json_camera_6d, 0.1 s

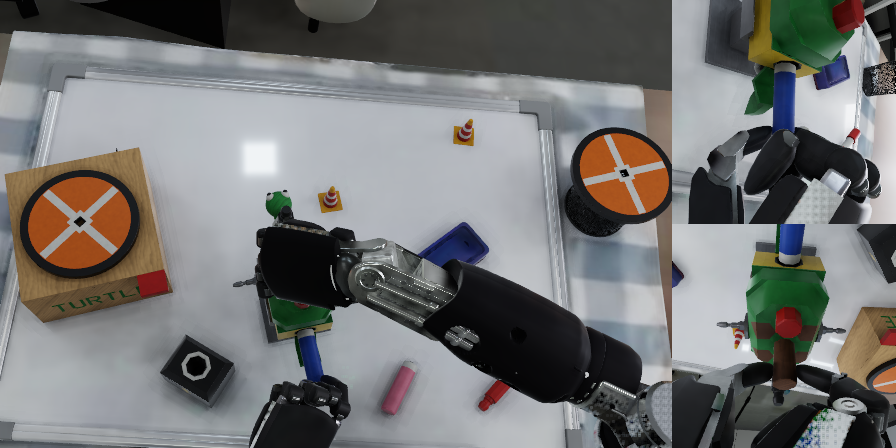R -40 38 760, -22 -10 97, -95 26 -19, 17, tips 17 26 146, -1 66 139, -6 41 89, -15 37 86, -37 37 81. L -20 168 792, 42 -34 84, 73 -43 -54, 16, tips 40 25 134, 54 67 122, 45 47 85, 53 47 79, 68 35 63. Camera 881, 8 -39 -92
{"right": {"position": [-0.040, 0.038, 0.760], "rotation": [0.232, 0.960, 0.156, -0.947, 0.260, -0.191], "gripper": 0.017, "thumb": [0.017, 0.026, 0.146], "index": [-0.001, 0.066, 0.139], "middle": [-0.006, 0.041, 0.089], "ring": [-0.015, 0.037, 0.086], "little": [-0.037, 0.037, 0.081]}, "left": {"position": [-0.020, 0.168, 0.792], "rotation": [-0.540, -0.838, -0.069, 0.729, -0.426, -0.536], "gripper": 0.016, "thumb": [0.040, 0.025, 0.134], "index": [0.054, 0.067, 0.122], "middle": [0.045, 0.047, 0.085], "ring": [0.053, 0.047, 0.079], "little": [0.068, 0.035, 0.063]}}

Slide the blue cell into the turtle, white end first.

{"right": {"position": [-0.040, 0.038, 0.760], "rotation": [0.233, 0.960, 0.155, -0.947, 0.260, -0.190], "gripper": 0.000, "thumb": [0.017, 0.026, 0.146], "index": [-0.001, 0.065, 0.139], "middle": [-0.006, 0.041, 0.089], "ring": [-0.015, 0.037, 0.086], "little": [-0.037, 0.037, 0.081]}, "left": {"position": [-0.022, 0.161, 0.794], "rotation": [-0.537, -0.840, -0.074, 0.732, -0.421, -0.535], "gripper": 0.000, "thumb": [0.040, 0.026, 0.134], "index": [0.054, 0.067, 0.122], "middle": [0.045, 0.047, 0.085], "ring": [0.053, 0.047, 0.079], "little": [0.068, 0.035, 0.063]}}
